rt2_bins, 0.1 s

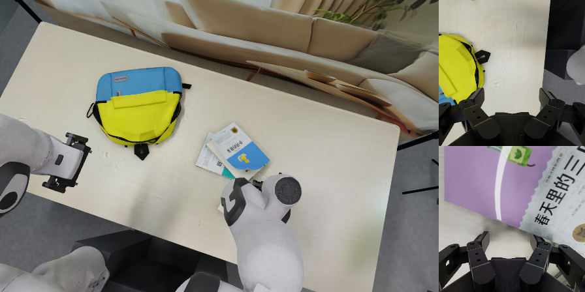R 452 -329 15, 10 0 -99, 0 100 0, 64. L 327 213 303, 0 0 -100, -100 1 0, 85. Camera 324 -178 1003, 23 7 -97, 28 -96 0

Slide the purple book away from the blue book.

0 123 128 128 128 128 131 63 128 128 128 128 128 128 0
